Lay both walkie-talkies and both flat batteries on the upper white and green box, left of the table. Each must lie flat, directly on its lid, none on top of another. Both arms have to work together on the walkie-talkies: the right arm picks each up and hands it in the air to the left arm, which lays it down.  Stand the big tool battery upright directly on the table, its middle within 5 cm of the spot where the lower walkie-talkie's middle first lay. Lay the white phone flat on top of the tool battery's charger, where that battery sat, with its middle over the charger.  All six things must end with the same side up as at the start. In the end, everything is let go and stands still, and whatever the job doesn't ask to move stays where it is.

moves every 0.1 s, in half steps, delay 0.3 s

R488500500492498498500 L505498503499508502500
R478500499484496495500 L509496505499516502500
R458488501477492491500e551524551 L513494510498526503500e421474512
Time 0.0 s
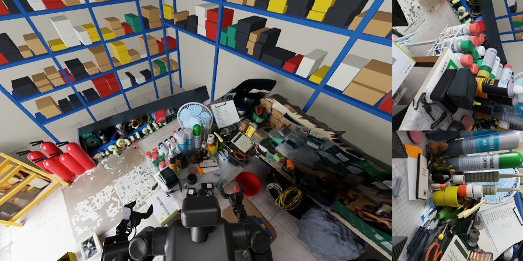C549 R557778373480528594598500521108e583750226 L416782337516558580598499481108e430738206

R445486503469490489500e551550588 L516492512497532505500e405468521
R437476505470484487500 L517494510496536507495
R439472508470486487500 L519492511497538505495
R442472512470490487500 L517490515497538505493
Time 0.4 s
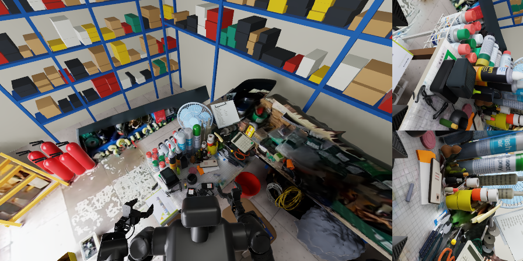C549 R552781371480544587597499523108e586754233 L419780339526558577595500468108e421736208

R444466513471488490500e508546751 L516488516498536508494
R465470521482492492500e555506695 L507492511500520504500
R467482509469490486500e610462715 L508494510498522503500
R457480502457488482500e660404756 L516494509497532505500
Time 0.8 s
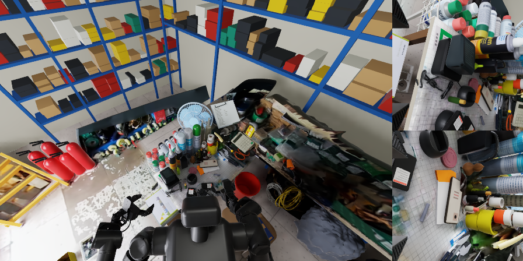C549 R540781370476564573595499531108e583768259 L423779341543562566582502443104e405733215

R448486490448488479500e672352780 L515488514499534506495
R456508476439494469500e650314783 L514492513498528503495
R484532472440500460500e602312741 L510494511498524503495
R497542473453506461491e550334684 L511494509498522503495
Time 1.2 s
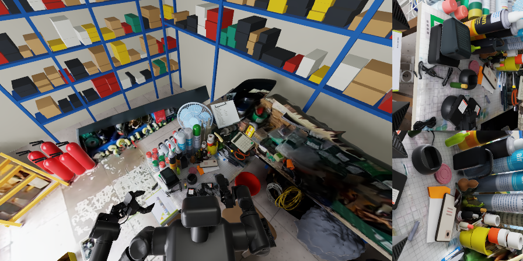C549 R526776372470567567592502539108e592766284 L427777342554564555569504428101e394731223

R484532476469508470491e505370637 L511494509498522503500
R458518477483504481493e473406605 L511494509498524503500
R460504486493500491500 L508496507499516502500
R456502481498500496493 L507496509499516502500
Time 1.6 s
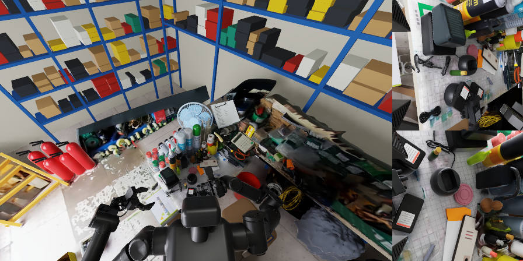C549 R516778366477587543591503541105e605743320 L429776344561566544555504417097e386729232

R444508472497502498494 L510496506498520503500
R435510464498500496495 L513494510500522504500
R454506475e456460544 L508496507499516502500
R456506476499500497492 L508496507499516502494
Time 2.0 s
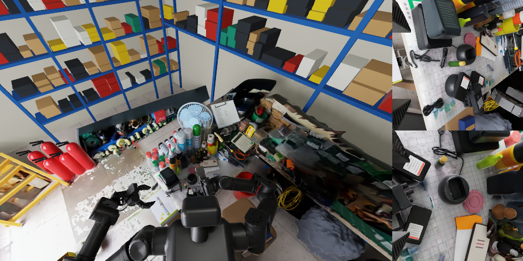C549 R507780362484591538592501538097e599732334 L431775345565568534543504410096e381727240

R446508470498502499493 L510496506498520503494
R433510463498502499494e420462541 L514494508498524503495
R454508475e440460532 L508496507499516502500
R458506477501500498492 L506498506499516502500
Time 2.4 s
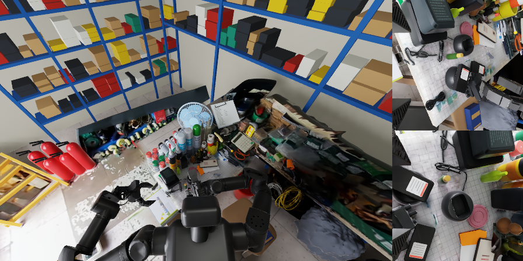C549 R496782356485592536593500537091e589726343 L433773347568569525531504405094e377723248

R454508475499504497493 L509498505496518502500
R452508472498502499494e432478518 L508496507498516503500
R463506480 L506496506499514502500
R471504486 L505498503499510502500
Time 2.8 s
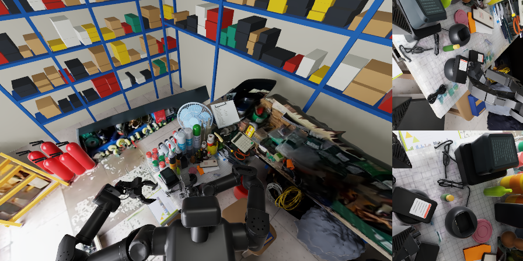C549 R486783350486592536594500535084e577721348 L435773348569571515517503402091e374719257

R481504489e467472509 L502500501499506502500
R491502495e478458510 L507496504499516502494
R500498504 L512494507498524503494
L510494511498522503495
